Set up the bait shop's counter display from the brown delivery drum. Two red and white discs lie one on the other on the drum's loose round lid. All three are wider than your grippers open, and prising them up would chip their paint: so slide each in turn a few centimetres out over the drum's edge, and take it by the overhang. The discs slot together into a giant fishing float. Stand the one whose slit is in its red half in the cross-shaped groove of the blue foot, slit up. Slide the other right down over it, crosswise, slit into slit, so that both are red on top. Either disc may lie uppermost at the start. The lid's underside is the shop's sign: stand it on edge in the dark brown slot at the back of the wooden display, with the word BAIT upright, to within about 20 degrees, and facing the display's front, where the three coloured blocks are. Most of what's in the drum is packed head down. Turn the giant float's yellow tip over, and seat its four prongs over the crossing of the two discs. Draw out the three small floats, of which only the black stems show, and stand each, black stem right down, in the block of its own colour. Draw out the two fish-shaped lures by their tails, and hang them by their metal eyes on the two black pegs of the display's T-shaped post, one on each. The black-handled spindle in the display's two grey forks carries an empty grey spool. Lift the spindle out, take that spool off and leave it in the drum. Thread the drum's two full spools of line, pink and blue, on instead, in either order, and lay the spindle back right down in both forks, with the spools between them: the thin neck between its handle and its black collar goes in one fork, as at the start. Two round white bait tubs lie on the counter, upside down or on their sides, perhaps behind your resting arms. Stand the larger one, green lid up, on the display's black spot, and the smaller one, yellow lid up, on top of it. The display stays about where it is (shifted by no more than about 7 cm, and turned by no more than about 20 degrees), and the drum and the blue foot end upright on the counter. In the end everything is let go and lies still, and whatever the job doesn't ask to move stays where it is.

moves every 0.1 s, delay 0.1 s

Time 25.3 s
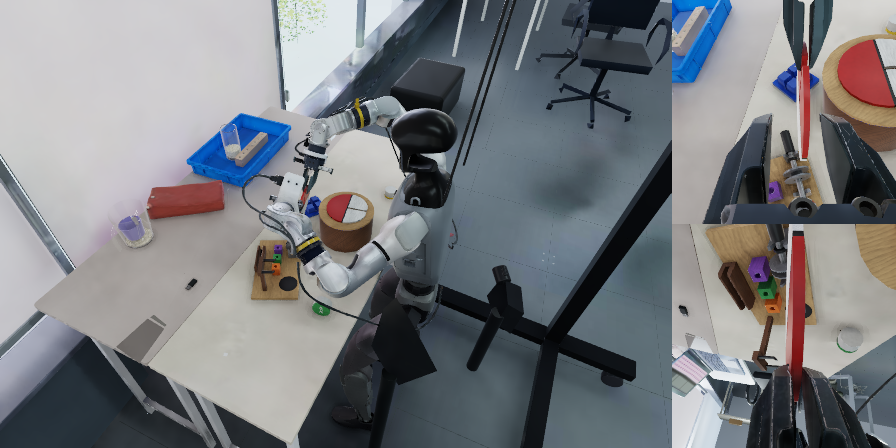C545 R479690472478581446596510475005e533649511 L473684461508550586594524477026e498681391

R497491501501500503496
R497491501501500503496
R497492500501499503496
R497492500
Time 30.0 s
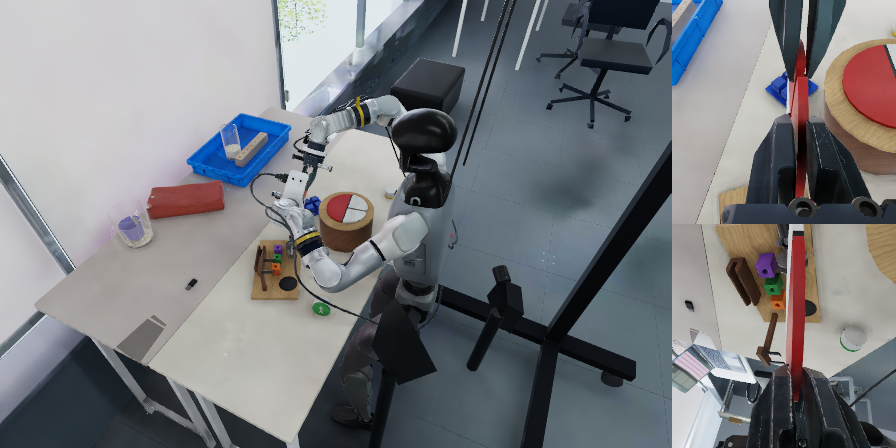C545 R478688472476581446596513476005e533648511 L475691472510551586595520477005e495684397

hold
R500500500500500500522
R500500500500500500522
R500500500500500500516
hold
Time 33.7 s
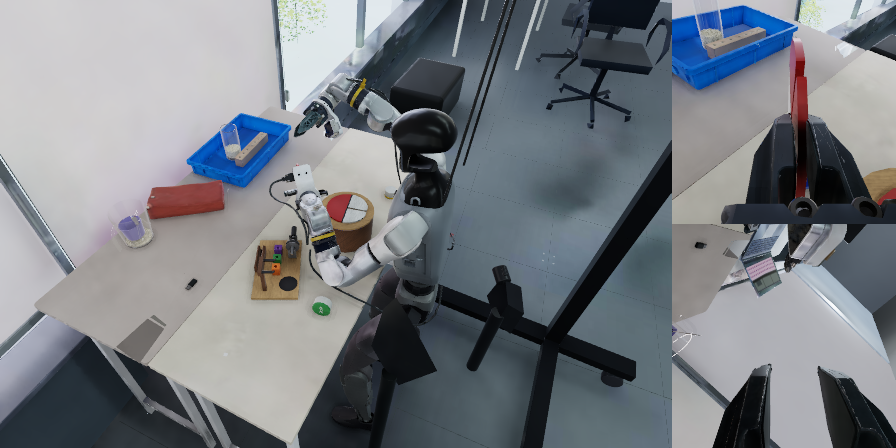C545 R470656500441521422533418453026e530651510 L473694496472531591595495531005e500703418

R503506512486515486500 L507508517492494497496
R504508509485514486500 L507509517491495497496
R504508506484513486500 L507511517490495497496
R505506503484512487500 L510510517489496498496
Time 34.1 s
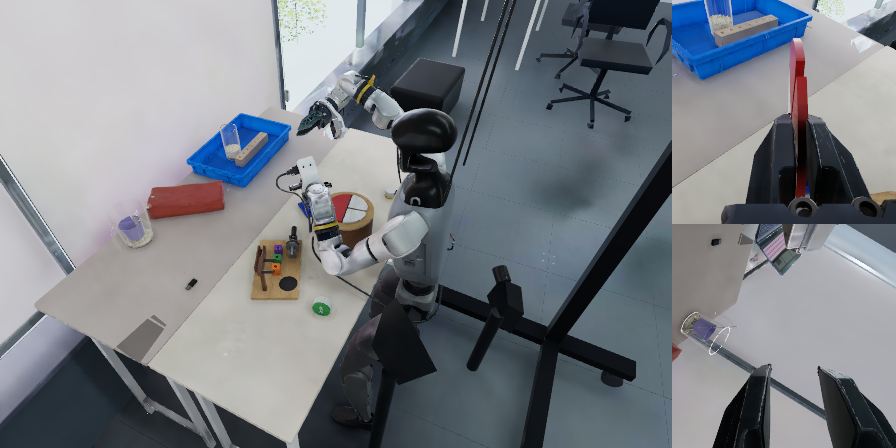C545 R471660506430521432509408462026e536652515 L474695502466540585592496539005e501701427

R506505502484512488500e536514527 L511510518488497499496
R508505503484514489500e546510528 L513509518487499500496
R509506503483515489500e553506527 L513509517487500501496
R508511498479515487500 L513512514488501501496
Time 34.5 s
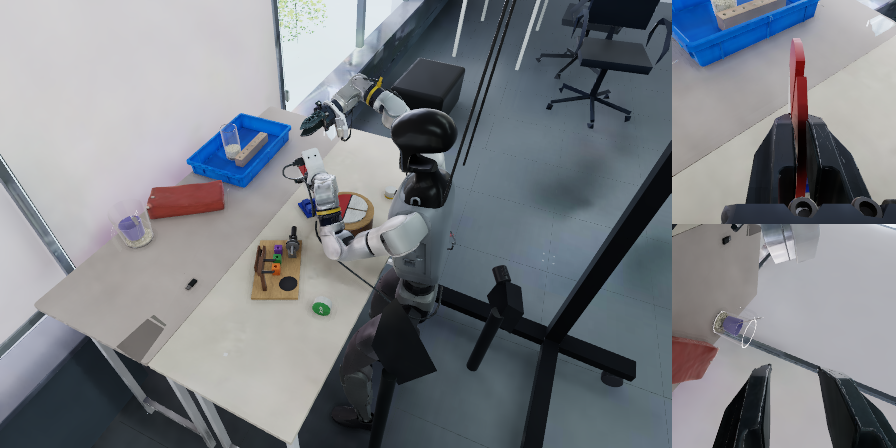C545 R474662510421521442492403476026e545655521 L477697508463550579591501542005e502699435

R503515494480511485500 L511514512490501501496
R507516504481513486500 L508515508494501501496
R508516504481513487500 L505514504496501501496e497500495
R508515503481513488500 L504512503e496502491
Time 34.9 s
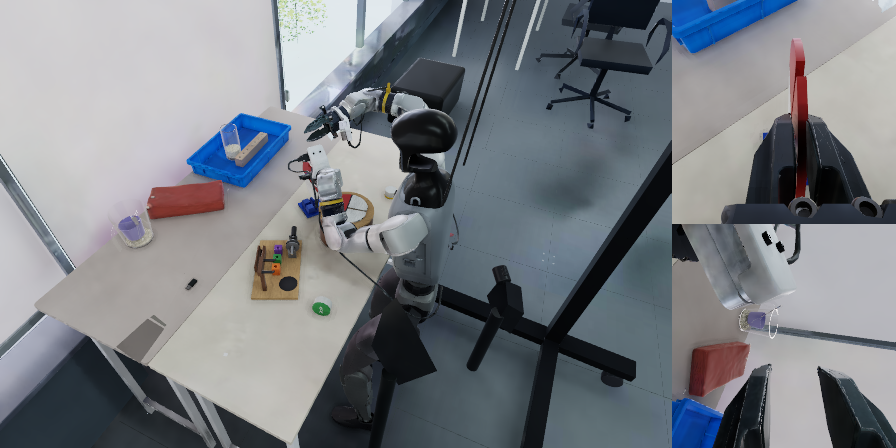C545 R477668512416523450475403497026e557656524 L477701509462555575590505543005e502697438

R509516502481513487500 L506514502
R509517503481512487500 L508509504
R510518503481512488500 L508506503
R511520503480512488500 L506502503
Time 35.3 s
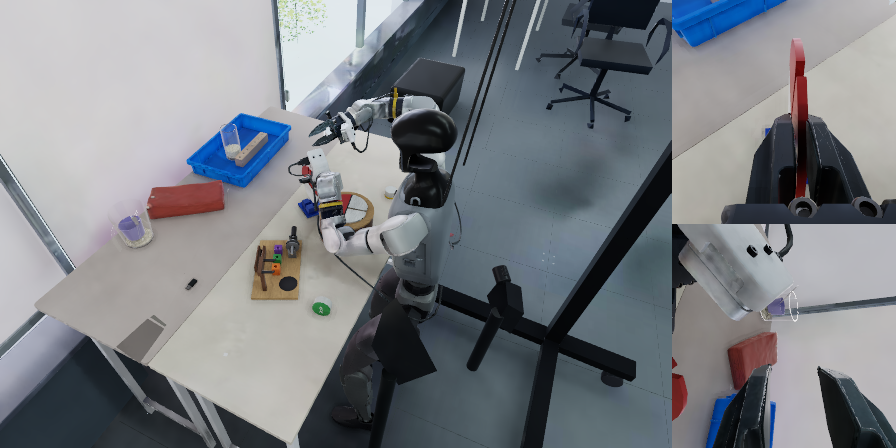C545 R480674514412526459464409521026e564656524 L478703510463555575591504542005e502698436

R512522503480512488500 L505502502
R512524503479512488500 L505503501
R513525503479512488500 L504502501
R513526503479512489500 L505502501
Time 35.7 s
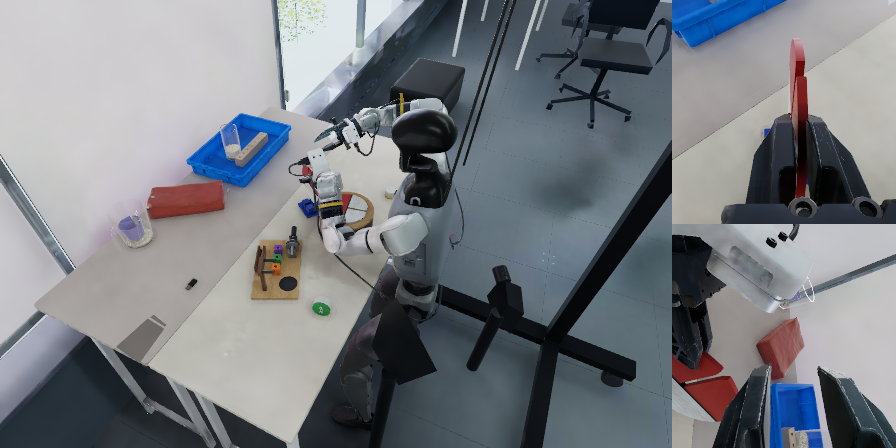C545 R485681516411529466458419542026e569657524 L478703510463555575591504542005e502698436

R514526503478511490500 L505502502
R514528503478511490500 L505502502
R514528505478511490500 L505502502
R515529505477511491500 L505502501
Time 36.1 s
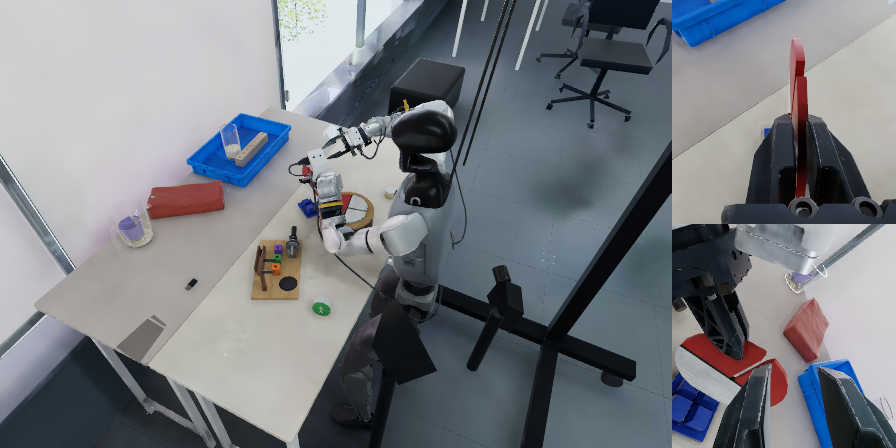C545 R490690517410531471457436564026e572659524 L478703510463555575590504542005e502698436

R515530506477511492500 L504502501
R515531506476511493500 L504502501e497498496
R515532507476510494500 L504502501
R515534508476510494500 L505501502
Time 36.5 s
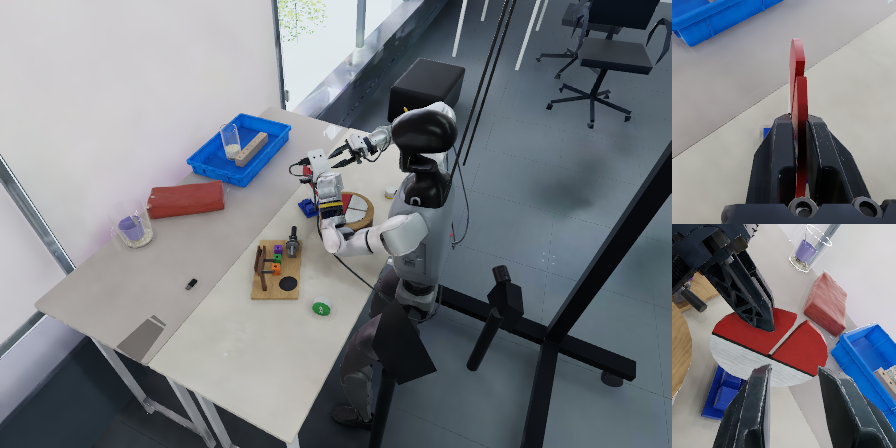C545 R496703519409533473461462584026e572661524 L478704510463555574591505542005e501698435

R515534511477511495500 L504500502
R514534513478511496500 L503500502
R513531514481510497500 L503500502
R511525514484509499500 L503500502
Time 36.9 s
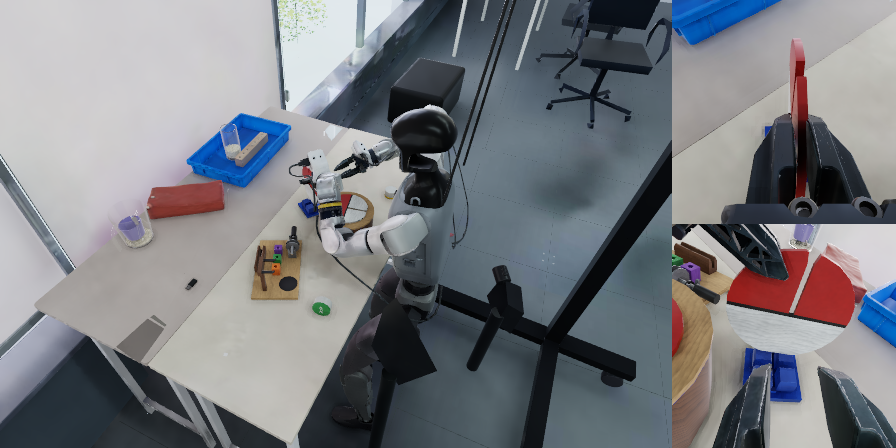C545 R500714521409532474468482593026e568664526 L478704510462555574590505542005e501697435

R508514510490506500500 L503499502
R507512509492505499500 L503499501
R508513509492505498500e501511501 L503500501
R509517508492505497500e501513501 L503500501
